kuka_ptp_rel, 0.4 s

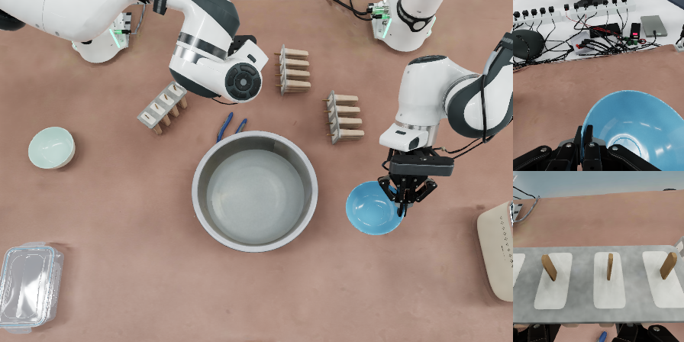R joints 2 46 62 -95 -12 91 -115, 260 -66 199, -58 -17 -79, -12 98 -13, 61. L joints 39 25 -54 -124 114 157 -101, 650 361 190, 74 -2 -68, -10 -99 -8, 7. Camera 830 29 1042, -32 -2 -95, 2 100 -3

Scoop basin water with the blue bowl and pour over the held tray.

R: PTP_REL {A1 -8.18, A2 -1.76, A3 -3.96, A4 -2.89, A5 7.67, A6 17.44, A7 11.50}
R: GRIP(20.8)
L: PTP_REL {A1 -12.28, A2 0.12, A3 -1.45, A4 2.23, A5 -11.94, A6 -11.14, A7 10.08}
L: GRIP(0.2)
